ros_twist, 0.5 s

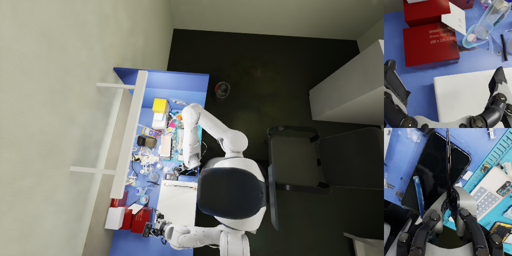R 277 -119 57, 22 14 -97, 53 -85 0, 3. L 456 244 191, 80 -11 -59, -15 -99 -2, 121. Camera 212 -44 1329, 3 -30 -95, -100 -9 -1

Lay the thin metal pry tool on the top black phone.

right_twist: {linear: {x: 0.000, y: 0.008, z: -0.025}, angular: {x: 0.00, y: 0.00, z: 0.00}}
right_gripper: {position: 0.000}
left_twist: {linear: {x: 0.000, y: 0.000, z: 0.000}, angular: {x: 0.00, y: 0.00, z: 0.00}}
left_gripper: {position: 0.121}
